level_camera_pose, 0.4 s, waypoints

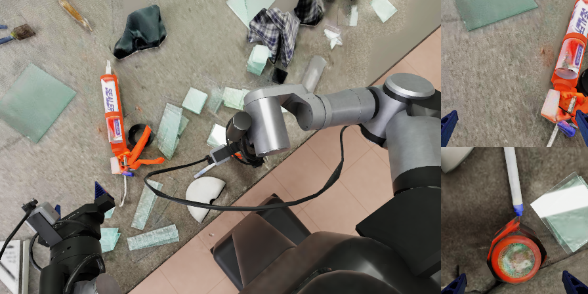R 59 740 105, -15 99 -8, -46 0 89, 80. L -350 617 -31, -43 60 67, 85 2 53, 103. Camera 822, 0 99 14, 100 0 0
R515685276485599492454500589080 L412654242457560567585502553103

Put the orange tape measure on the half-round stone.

R515696277487599495463500593079
